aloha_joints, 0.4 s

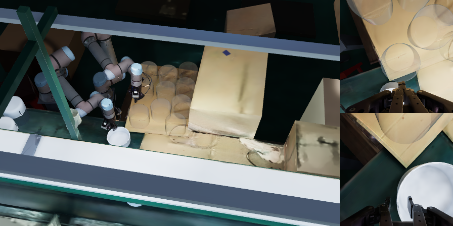R joints 135 -57 82 -115 -90 101, 388 350 94, 0 0 -100, 82 57 0, 36. L joints 125 -104 110 -100 -98 65, 280 535 285, 15 -9 -99, 50 87 0, 0. Camera 1832 776 2299, -58 0 -81, 1 100 0
[2.176, -1.819, 1.922, -1.745, -1.718, 1.130, 0.00, 2.360, -0.997, 1.433, -2.008, -1.564, 1.761, 0.42]

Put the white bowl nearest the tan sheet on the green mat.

[2.176, -1.819, 1.922, -1.745, -1.718, 1.130, 0.00, 2.361, -0.965, 1.476, -2.081, -1.563, 1.762, 0.00]
